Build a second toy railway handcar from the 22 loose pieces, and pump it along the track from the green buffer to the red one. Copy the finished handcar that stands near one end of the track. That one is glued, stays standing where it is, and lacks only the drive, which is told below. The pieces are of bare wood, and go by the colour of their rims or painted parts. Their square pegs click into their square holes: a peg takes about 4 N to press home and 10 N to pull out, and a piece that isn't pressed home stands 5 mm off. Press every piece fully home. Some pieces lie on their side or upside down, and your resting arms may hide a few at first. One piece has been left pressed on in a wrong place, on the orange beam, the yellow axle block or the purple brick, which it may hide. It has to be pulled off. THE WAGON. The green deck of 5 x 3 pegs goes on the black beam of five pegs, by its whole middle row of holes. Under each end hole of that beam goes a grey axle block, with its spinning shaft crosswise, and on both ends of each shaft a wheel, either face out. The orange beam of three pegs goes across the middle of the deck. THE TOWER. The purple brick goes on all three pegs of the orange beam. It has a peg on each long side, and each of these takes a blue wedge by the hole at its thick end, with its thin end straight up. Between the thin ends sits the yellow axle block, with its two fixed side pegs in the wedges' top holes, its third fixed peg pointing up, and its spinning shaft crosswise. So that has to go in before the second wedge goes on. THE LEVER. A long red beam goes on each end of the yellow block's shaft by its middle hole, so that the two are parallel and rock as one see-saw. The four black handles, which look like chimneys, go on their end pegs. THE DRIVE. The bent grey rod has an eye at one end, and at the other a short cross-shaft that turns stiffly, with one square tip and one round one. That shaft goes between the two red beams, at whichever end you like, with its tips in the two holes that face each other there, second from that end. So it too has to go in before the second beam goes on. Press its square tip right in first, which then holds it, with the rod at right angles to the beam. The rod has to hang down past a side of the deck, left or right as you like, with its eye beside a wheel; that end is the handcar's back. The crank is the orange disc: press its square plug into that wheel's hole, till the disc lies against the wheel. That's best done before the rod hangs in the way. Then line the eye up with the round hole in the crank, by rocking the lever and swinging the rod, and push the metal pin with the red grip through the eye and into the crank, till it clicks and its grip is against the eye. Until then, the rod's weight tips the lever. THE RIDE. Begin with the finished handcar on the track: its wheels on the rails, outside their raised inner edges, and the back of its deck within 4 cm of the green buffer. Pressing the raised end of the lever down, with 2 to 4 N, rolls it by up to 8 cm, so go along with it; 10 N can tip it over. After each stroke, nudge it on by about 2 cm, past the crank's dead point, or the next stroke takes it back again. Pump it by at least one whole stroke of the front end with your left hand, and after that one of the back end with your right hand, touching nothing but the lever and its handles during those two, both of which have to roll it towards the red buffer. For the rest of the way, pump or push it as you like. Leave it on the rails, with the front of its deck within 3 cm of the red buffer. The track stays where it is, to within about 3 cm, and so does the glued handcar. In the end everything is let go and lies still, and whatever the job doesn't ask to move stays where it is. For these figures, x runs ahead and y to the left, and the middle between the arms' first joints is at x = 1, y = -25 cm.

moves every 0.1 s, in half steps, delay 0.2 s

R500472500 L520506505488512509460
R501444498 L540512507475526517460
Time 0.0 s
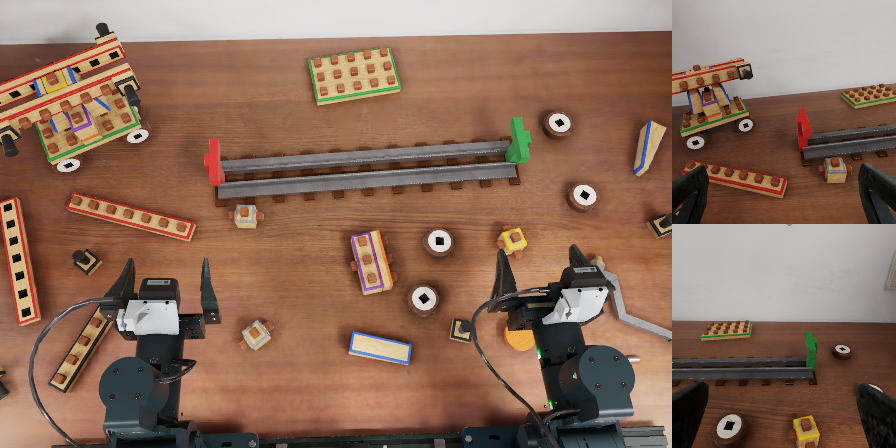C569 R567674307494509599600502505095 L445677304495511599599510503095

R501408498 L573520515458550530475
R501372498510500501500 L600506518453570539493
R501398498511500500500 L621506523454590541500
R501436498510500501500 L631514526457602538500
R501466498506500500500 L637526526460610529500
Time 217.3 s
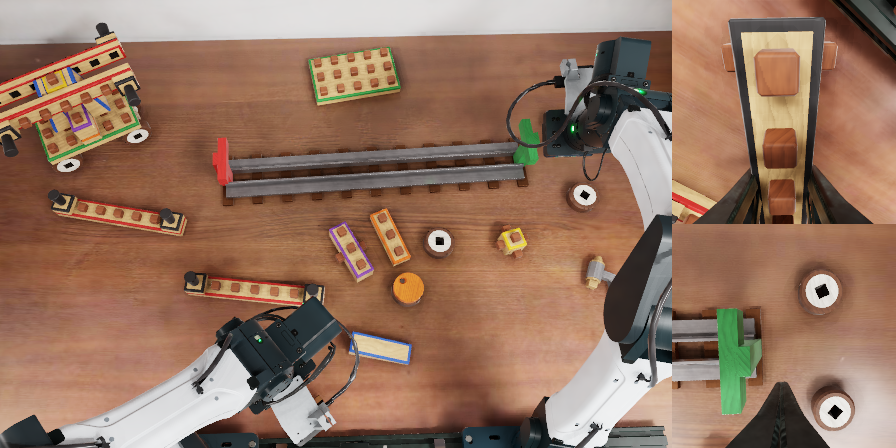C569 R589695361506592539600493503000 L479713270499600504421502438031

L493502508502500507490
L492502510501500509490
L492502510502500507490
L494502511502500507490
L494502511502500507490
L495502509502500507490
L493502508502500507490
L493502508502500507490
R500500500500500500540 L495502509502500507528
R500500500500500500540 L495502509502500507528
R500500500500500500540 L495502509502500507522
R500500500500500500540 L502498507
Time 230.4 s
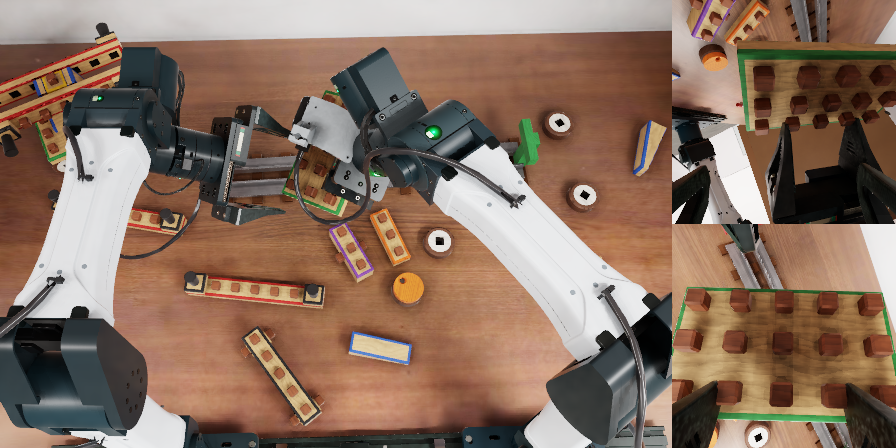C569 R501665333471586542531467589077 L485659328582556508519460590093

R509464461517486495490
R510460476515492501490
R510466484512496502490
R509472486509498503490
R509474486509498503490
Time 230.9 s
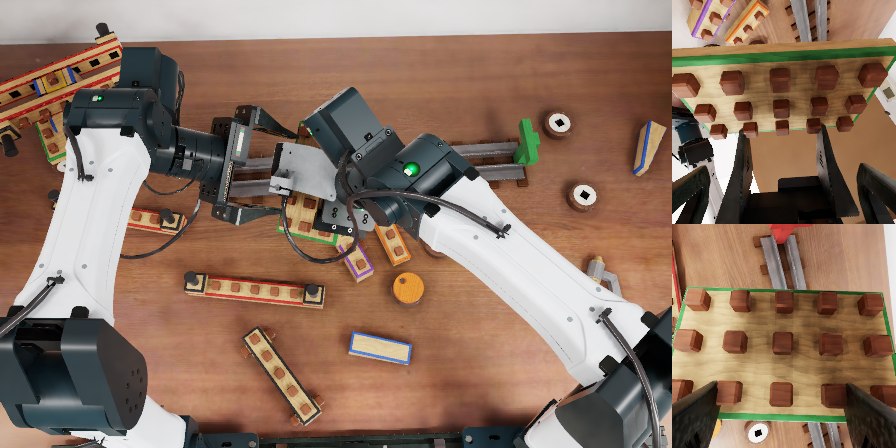C569 R499666327472586542519462591077 L485659328582556508519460590093

R507474486509500503490
R505472487507500505490
R503480492505500504490
R501492496
hold
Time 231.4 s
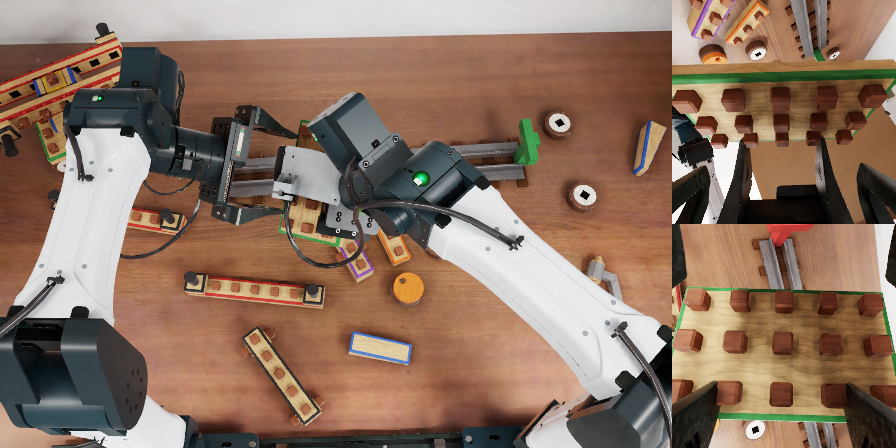C569 R500662326470584545519459589077 L485659328582556508519460590093

R500506500
R500504500
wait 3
L514510503
L526518505499502502500
L524518498
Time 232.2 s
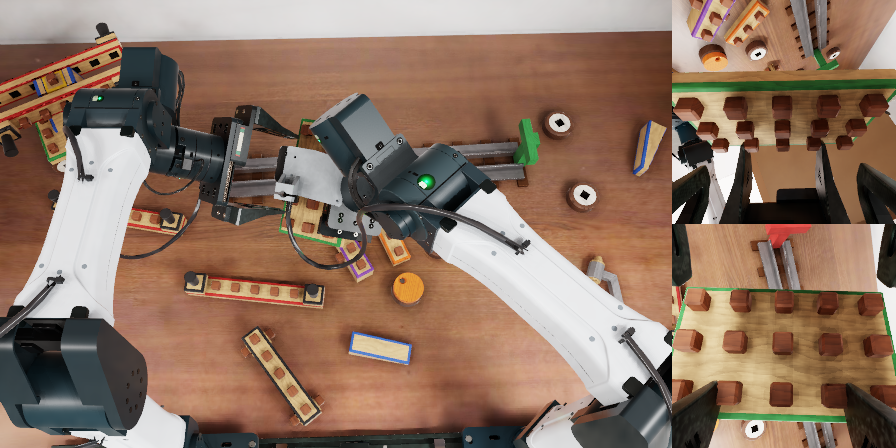C569 R500662325470584545519459589077 L485659329582556509519459589093

L523518495495502502500
L519520500
L520520498
L515518499495498502500
L511518498494498504500
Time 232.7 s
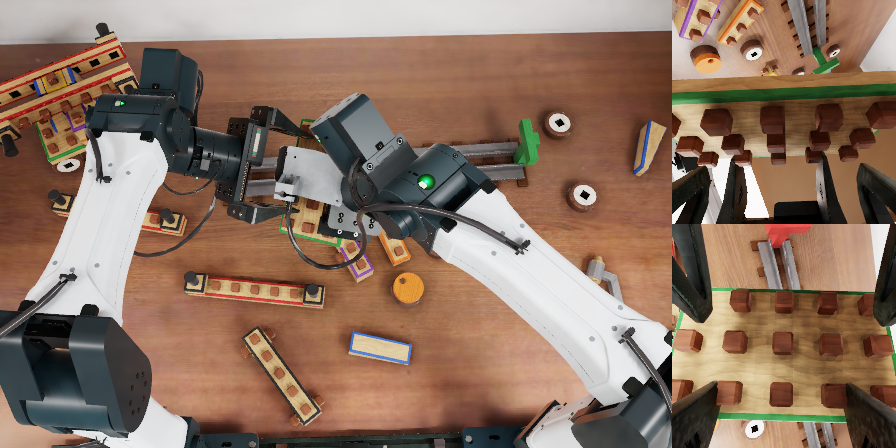C569 R500662325470584545519459589077 L490662330583555507520458589093

L511516498
L511514498
L511514498
L510514497
L507512498
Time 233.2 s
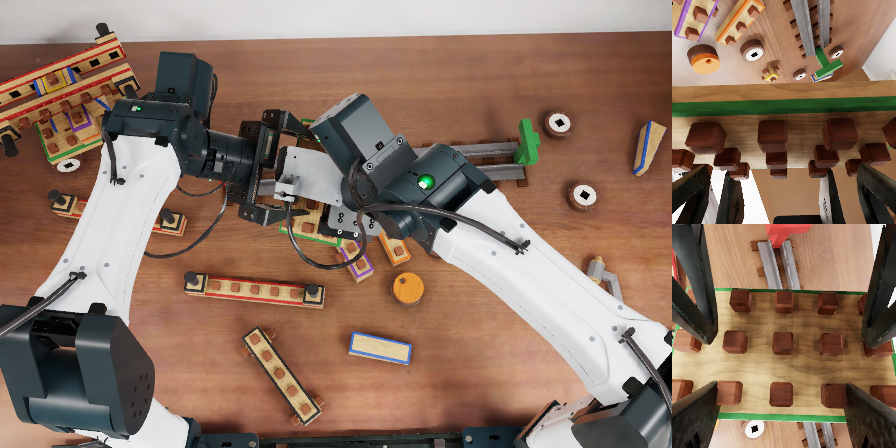C569 R500662325470584545519459589077 L493664330583556507520460589093

L503508497
L501506498
L501504498
L501504498
L501504498
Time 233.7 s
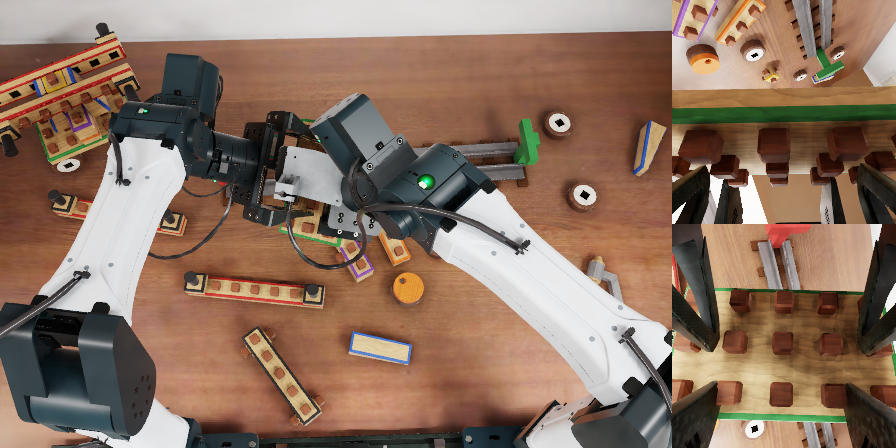C569 R500662325470584545519459589077 L494665330583556507520460590093

L499504497
hold
hold
hold
hold
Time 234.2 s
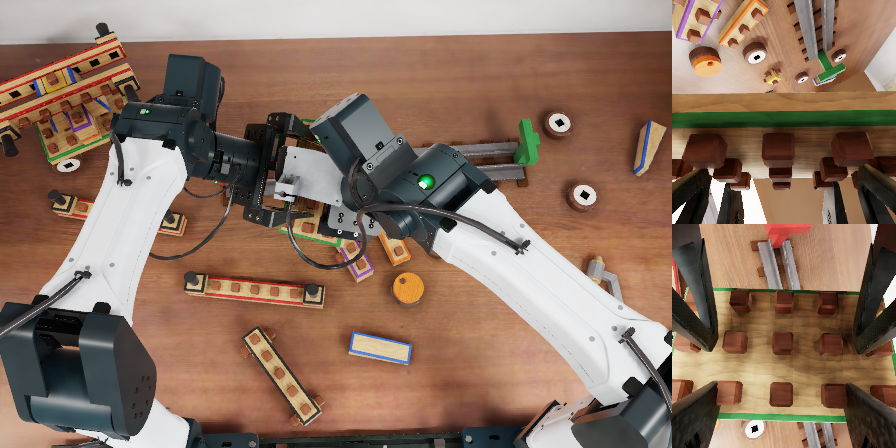C569 R500662325470584545519459589077 L494666330582557506520461590093

hold
L501498498501500498460
L501498498501500498460
L500496500501500498460
L500496500503500499460
L500496500503500499460
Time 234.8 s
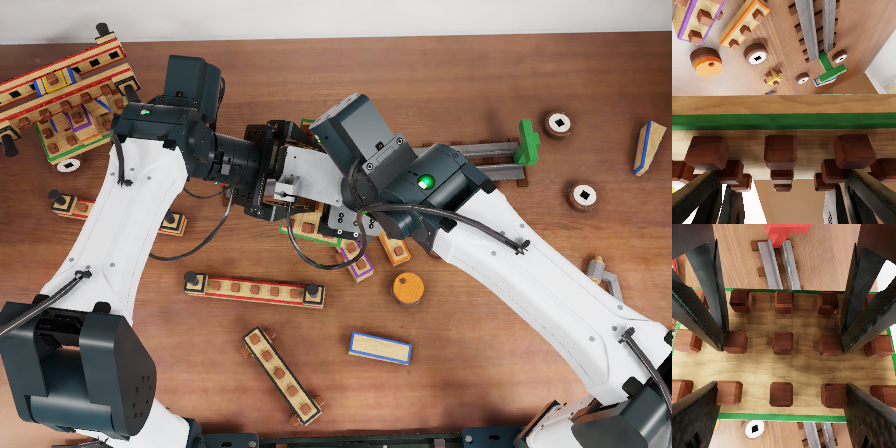C569 R501662325470584545519459589077 L494666329582557506520461590077

hold
hold
hold
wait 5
R500500500500500500514
R498500499500500500513
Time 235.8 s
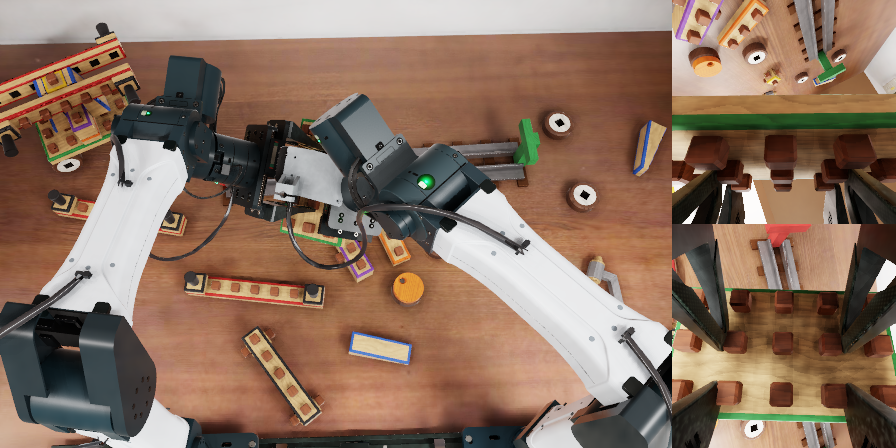C569 R501662325471584546518458589077 L494666330582557507520461590077

R500500500500500500511
L502494501
L502492501
L502492501
R509476486 L511506481506510508490
R519450471 L523522459509520516490
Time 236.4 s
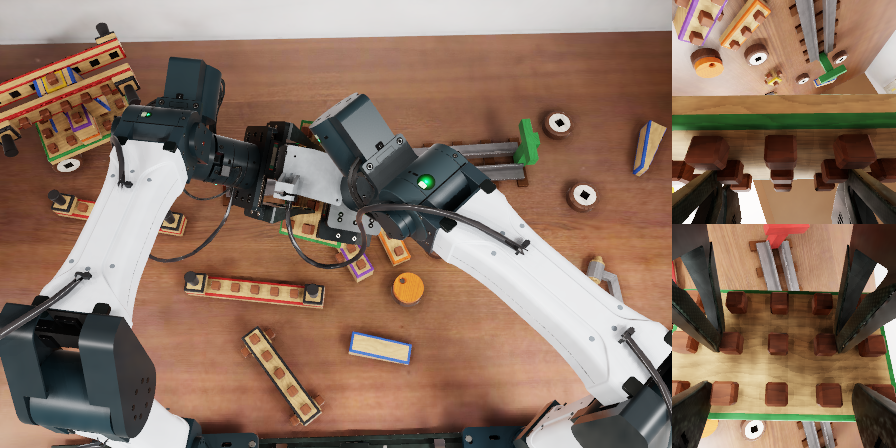C569 R500662326470584546519458589088 L494666329582557507520461590077

R549434494502510501500 L529548417519538530490
R570418524508520507500 L528570389526552541490
R582420562517530512500 L511592366533566552490
R599420606530540511500 L505608339531582557490
R591414627545540503500 L492622309525600562490
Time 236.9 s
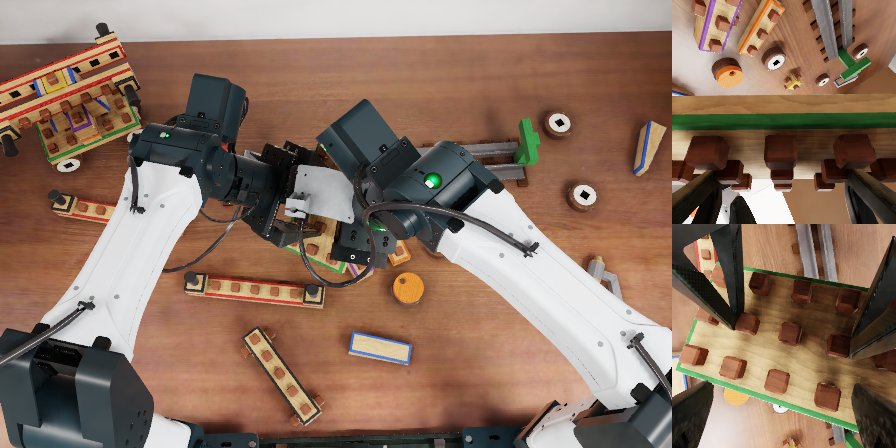C569 R506664314473593525516479596087 L497670320572569506539451578077

R591412640560540493500 L486636273516620565490
R500500500500500500500 L500500500500500500490
R500500500500500500500 L500500500500500500490
R506502494 L513506458482506498490
R508502494 L514524441483516505490
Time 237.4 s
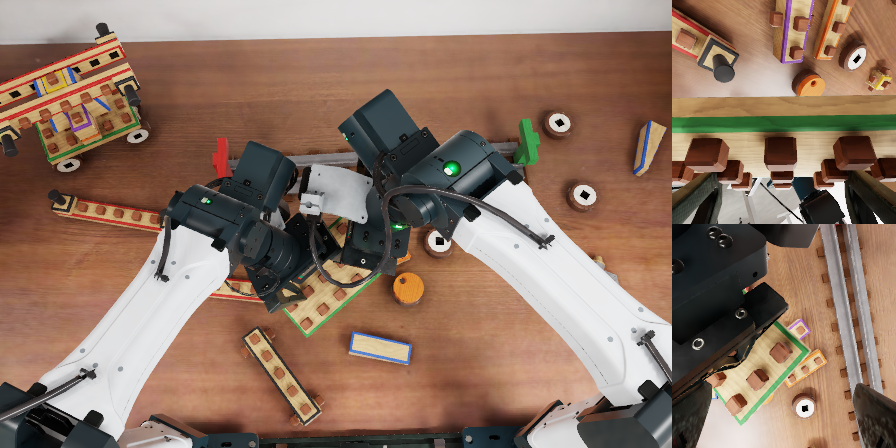C569 R507664313468593520517486597089 L496679304554584500568456559077

L508510484494508500490
L505504493
L505504493
L506504496
L505504498
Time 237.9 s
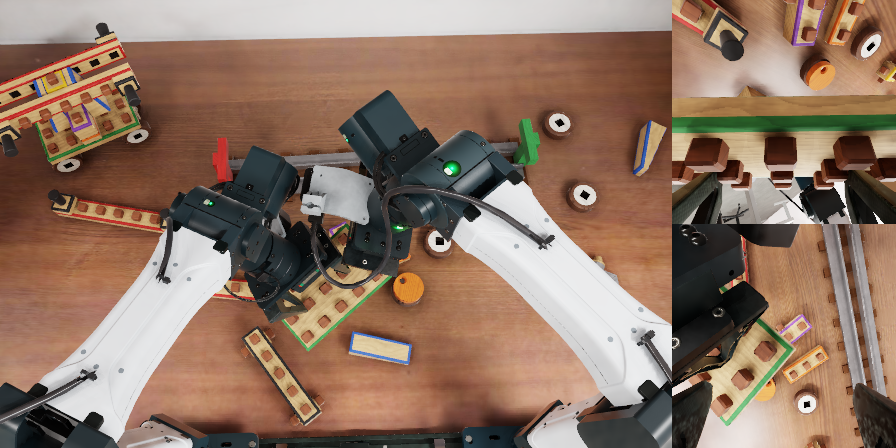C569 R508665313470593518518486598089 L497682297552585491572462558077

L505504498
L505504498
L504504499
L504504499
hold
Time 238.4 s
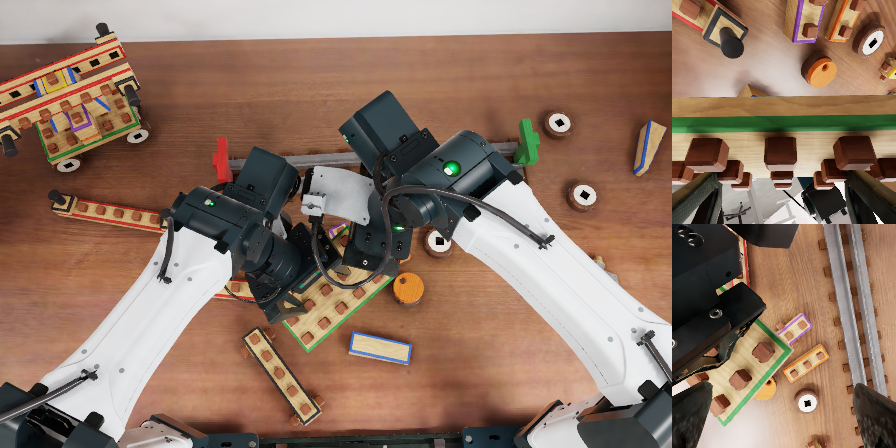C569 R508665313470594518518487598089 L497682296552585490573462557077

hold
R496498499
R496498499
R517496500
R538494501
R563492501
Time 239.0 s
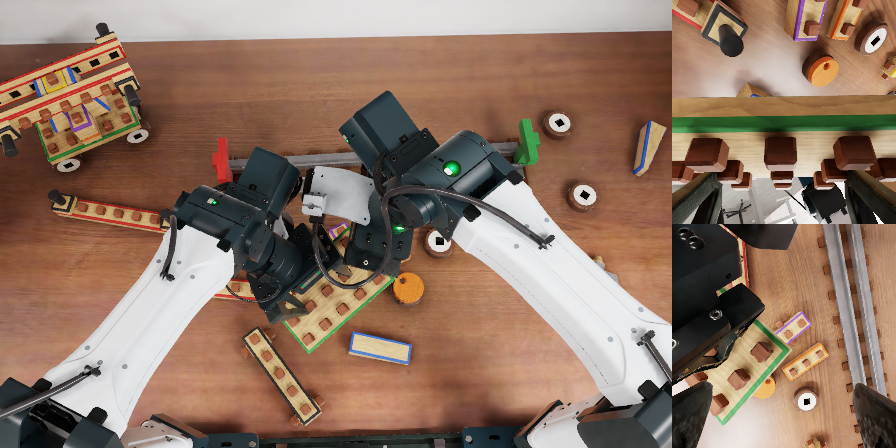C569 R508665313471594518518487597089 L497682296552585489573463557077

R581490499 L496498505
R576492495501494496500 L494498506
R567496491501492496500 L494498506
R556500490501492496500 L496498505
R553502489499492496500 L497498503
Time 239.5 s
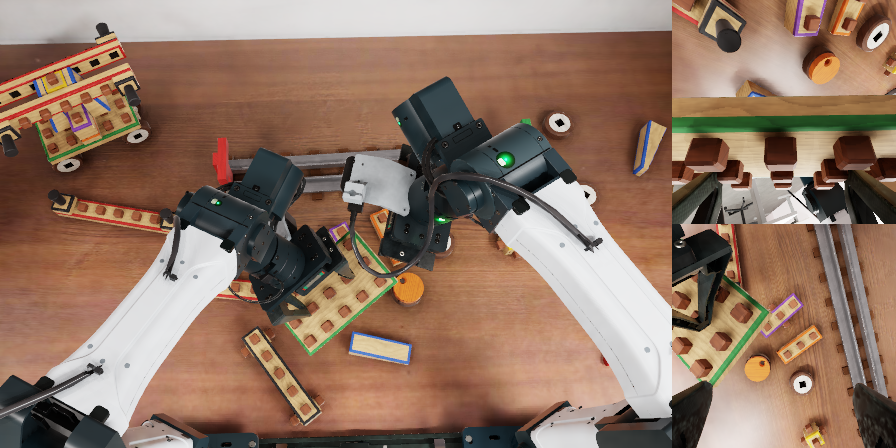C569 R520662315469593519521487597089 L498683296552584488574463556077

R546502489499492496500 L497498503
R537502490499492496500 L497498503
R533504490499494496500 L497498503
R529504489499494497500 L497498503
R529504489499494497500 L497498503
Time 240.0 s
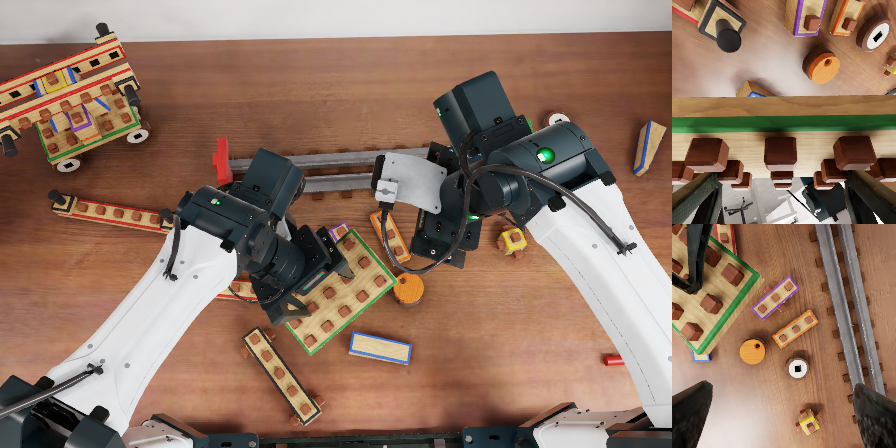C569 R527662315469593519520487597089 L498683296552584488574463556077

R530502487499494497500
R530502487499494496500
R524504487499496496500
R517506489
R513506488
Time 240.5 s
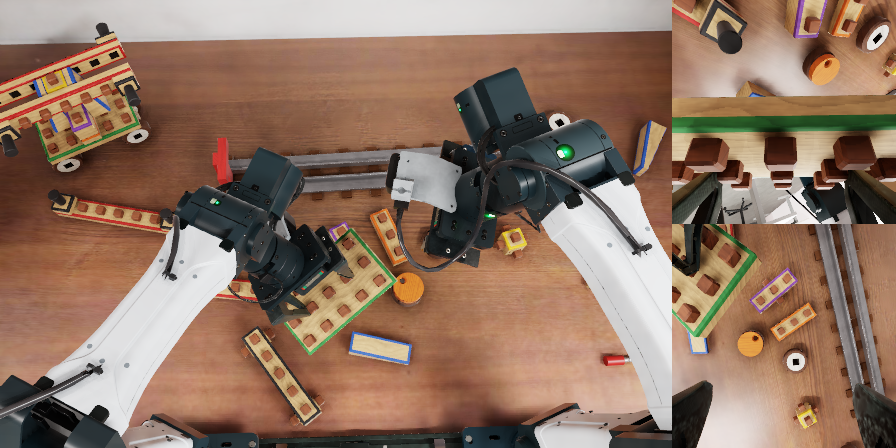C569 R531661315469593519520487597089 L498683296552585488573463557077

R512506489
R512506489
R512506489
R510504491
R506502494
R505502498
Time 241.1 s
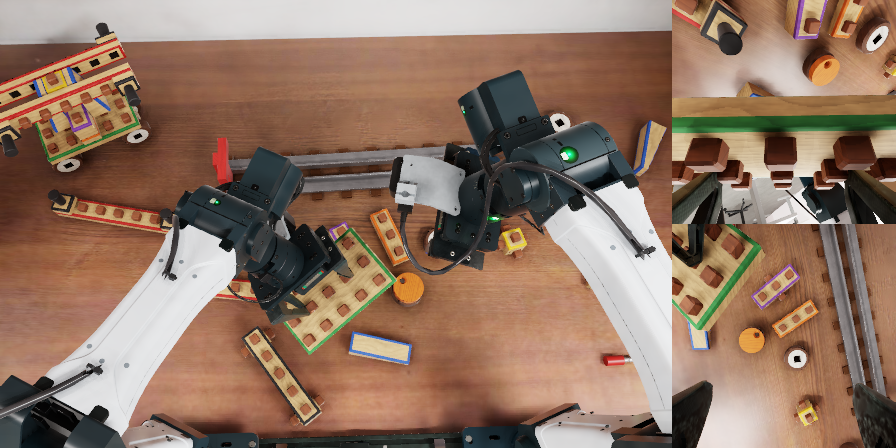C569 R532662314469593518519487597089 L498683296552585488574463557077

hold
hold
hold
hold
R517502500500512500500 L502488482504512508490
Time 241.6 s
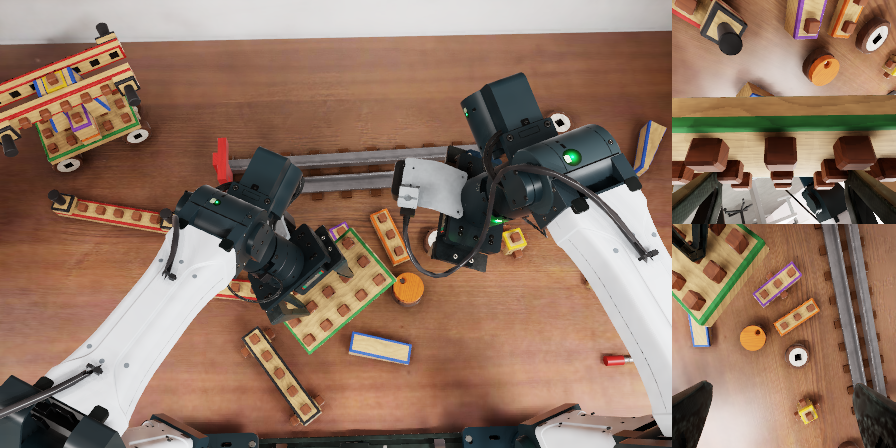C569 R533662313469593518518487598089 L498683296552585488574463557077

R532504500500524500500 L502474463505524515490
R546504501499536502500 L498448438515546524490
R550504503499544502500 L495428418524562529490
R535502504499534502500 L480452411532580535490
R515500505500522500500 L465484412538590537490
R503500510502512501500 L447520422535596544490
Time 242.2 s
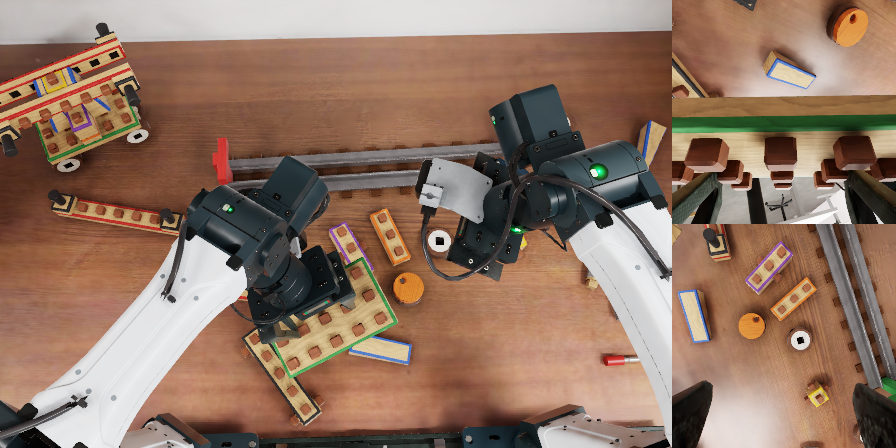C569 R541663312473594522535489593089 L497671281534592481592473530077

R501500509502508501500 L435536431534598548490
R500500506 L422552443532598554490
R500498506 L415558453529600557490
R500498506 L414564472524594559490
R499500504 L417568484519590562490
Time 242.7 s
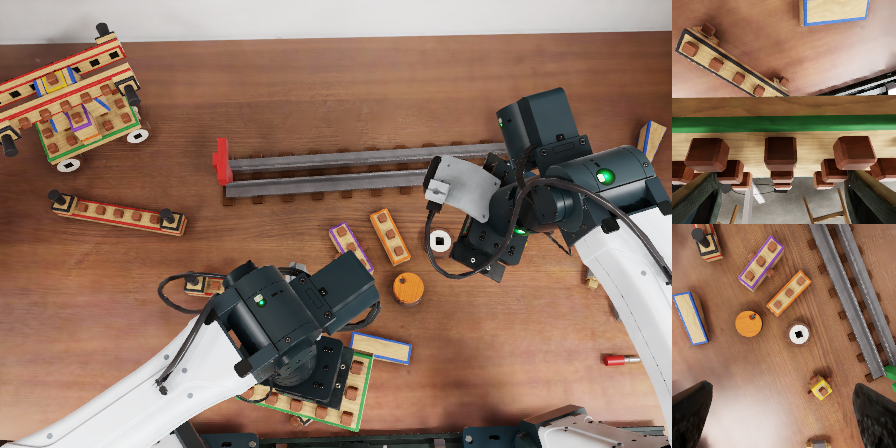C569 R541663312474594523539488591089 L488674263498599490593498463077

L436584497513566553490
L452596504508546543490
L469590510506524532490
L473576505504514525490
L476548502502510518490
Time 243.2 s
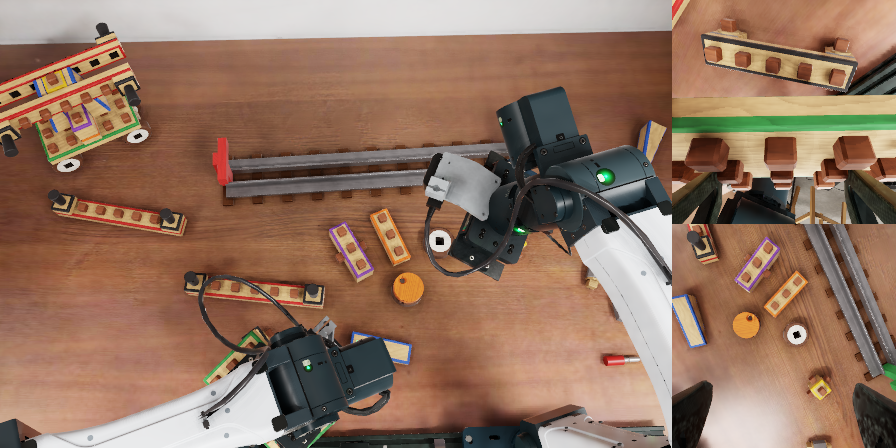C569 R541663313474594524540488591089 L479689260472596502569521431077

L477530500503508516490
L478520501502506513490
L481520500502504513490
L481518500502504513490
L481518500502504513490
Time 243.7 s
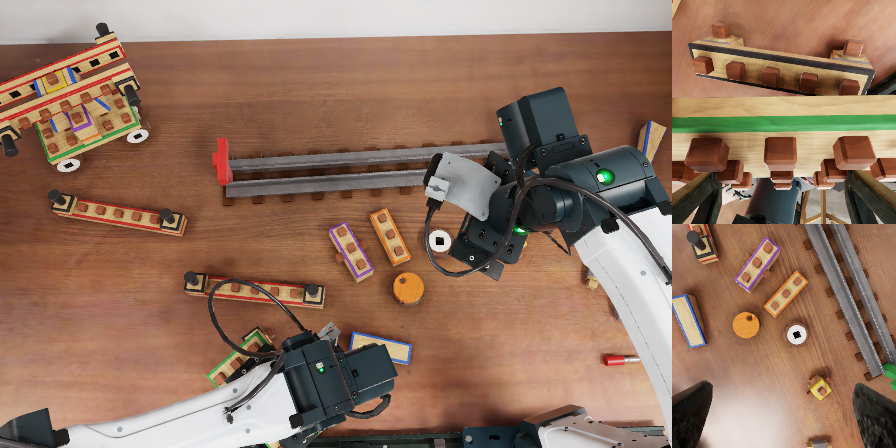C569 R541663313474594524540488591089 L479693261471596504567523429077

L485514501502502511490
L491508501502502507490
L496504501
hold
hold
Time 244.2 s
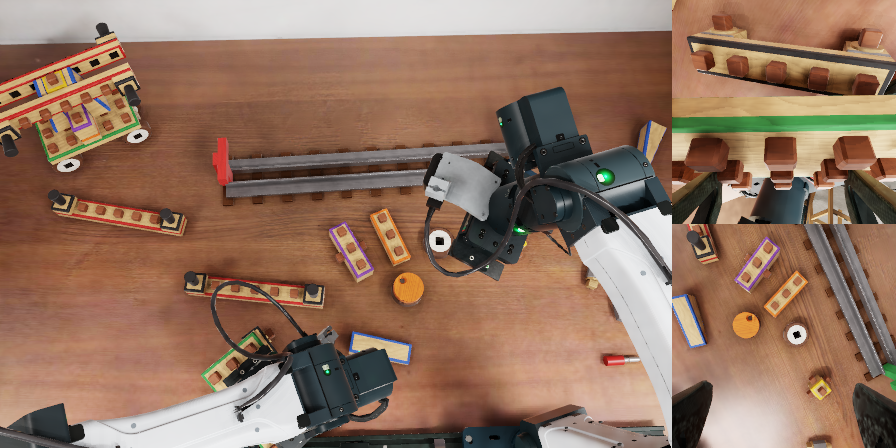C569 R541663313474594524540488591089 L476695261465594505564527428077

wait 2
L507504505
L514508509
L515508512
L515504512
L515500512
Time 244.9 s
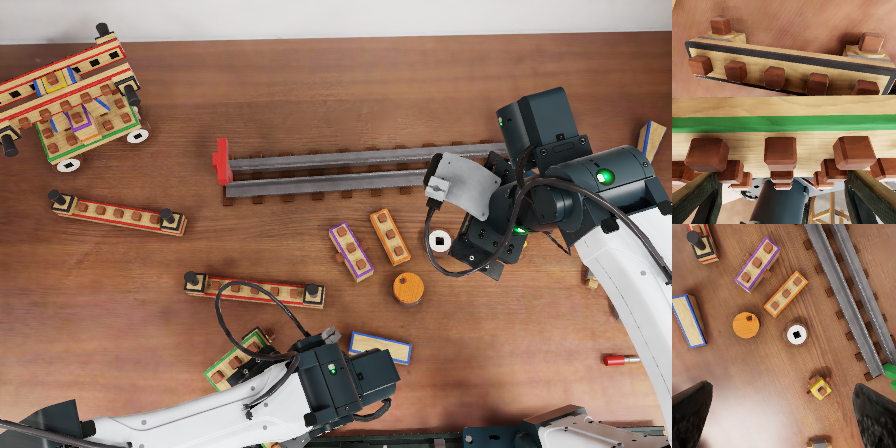C569 R541663313474594524540488591089 L477697261464593505563528428077

L516498514
L516496516
L514494520
L514492522
L516492522
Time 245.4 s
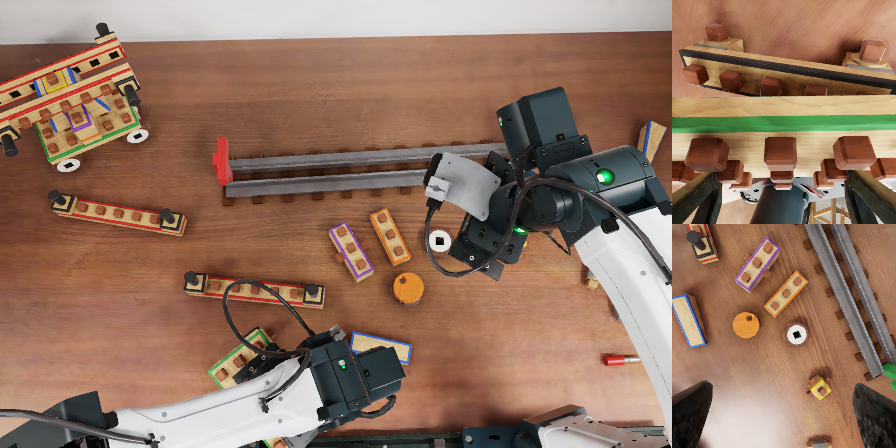C569 R541663313474594524540488591089 L478699262463593504563529428077

L517490523
L517490523
L516490520502500494490
L516490516
L516490514504500495490
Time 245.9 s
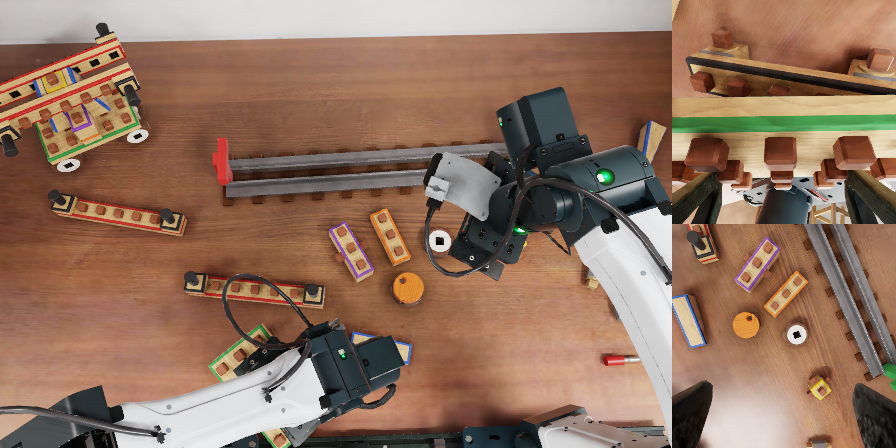C569 R541663313474594524540488591089 L478699264462593504562529427077

L516490514504498495490
L516490514504498495490
L516490514504498495490
L511492512
L506494506
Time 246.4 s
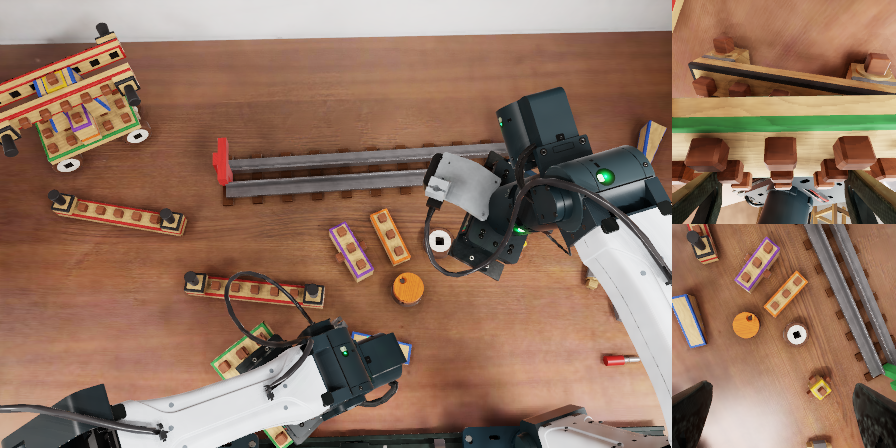C569 R541663313474594524540488591089 L479698265463593505562529427077

L503496503
hold
hold
hold
hold
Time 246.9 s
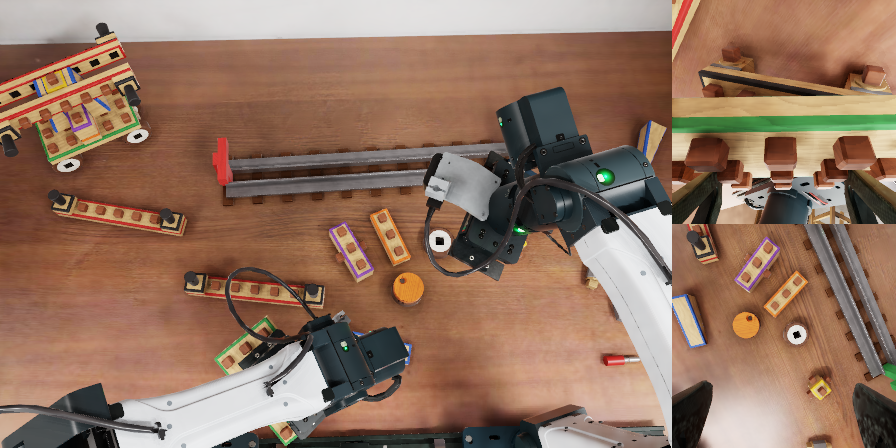C569 R541663313474594524540488591089 L480698266464593506563529428077

L500500500
L501500503
L500500506
L502502507
L501502509
L501502509
L501502509
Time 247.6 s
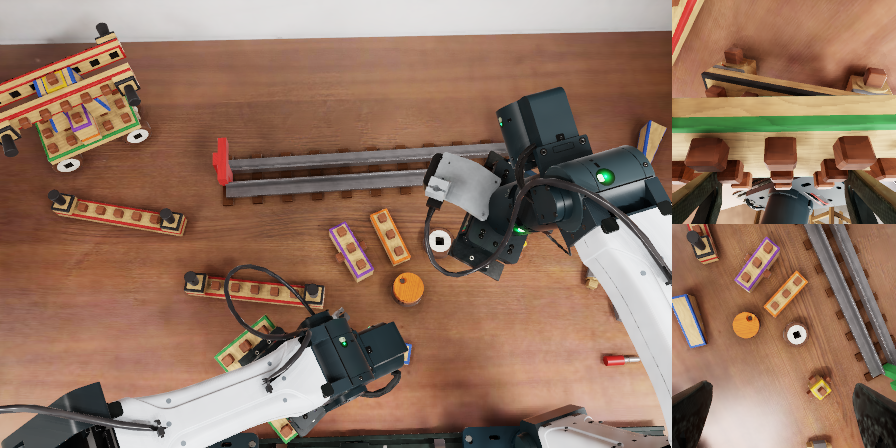C569 R541663313474594524540488591089 L480698267464593505564528428077

L503502510
L504502508
L502502507
L501502504
L501502504
